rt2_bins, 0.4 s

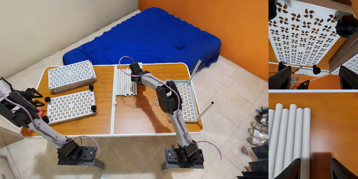R 542 -37 63, 66 5 -75, 6 -100 -1, 38. L 277 555 150, 25 -43 -87, 87 49 1, 61. Camera -137 -37 947, 53 2 -85, 2 -100 -1

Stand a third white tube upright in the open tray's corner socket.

0 128 128 127 128 128 128 148 128 128 128 128 128 128 80
